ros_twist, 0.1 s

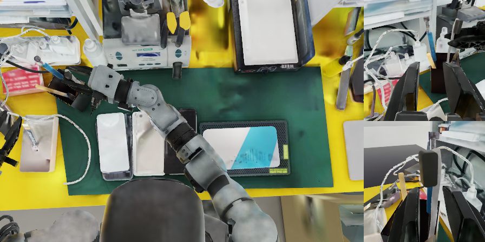R 310 211 144, 25 97 2, 97 -25 -2, 22. L 210 303 186, 91 -36 -19, -38 -92 -7, 25. Camera 134 -5 854, 12 -3 -99, 3 -100 3

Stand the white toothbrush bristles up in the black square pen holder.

right_twist: {linear: {x: -0.003, y: 0.000, z: -0.004}, angular: {x: -0.01, y: -0.01, z: -0.03}}
right_gripper: {position: 0.023}
left_twist: {linear: {x: 0.000, y: 0.000, z: 0.000}, angular: {x: 0.00, y: 0.00, z: 0.00}}
left_gripper: {position: 0.026}
